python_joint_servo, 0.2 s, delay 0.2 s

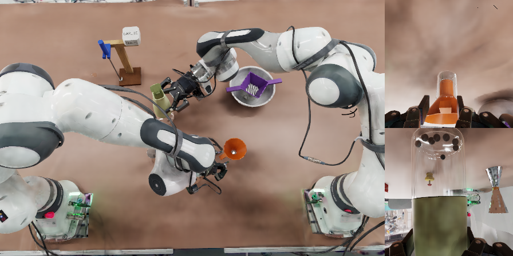R joints 26 51 23 -91 73 118 43, 336 137 137, -56 80 -22, -82 -57 0, 68. L joints -51 29 -29 -124 128 153 48, 136 -104 87, 36 -61 -70, 86 50 0, 40. Camera -82 9 1055, 33 0 -94, -1 -100 -1
right.servo_j([0.454, 0.894, 0.404, -1.583, 1.282, 2.064, 0.749])
right.gripper.move(0.068)
left.servo_j([-0.885, 0.511, -0.499, -2.164, 2.228, 2.667, 0.834])
left.gripper.move(0.040)

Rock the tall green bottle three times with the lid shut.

right.gripper.move(0.028)
left.servo_j([-0.857, 0.272, -0.548, -2.342, 2.114, 2.718, 0.819])
left.gripper.move(0.039)
